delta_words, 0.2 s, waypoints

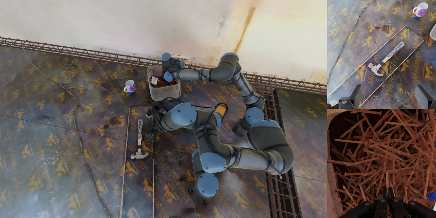R 22 1172 1130, 0 100 0, -100 0 -9, 4. L -45 739 402, -38 87 32, 67 2 75, 88. Camera 1235, 0 82 58, 100 0 0

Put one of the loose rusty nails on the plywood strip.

R left 19 up 27 near 16 tipaway 0 close 4 L right 0
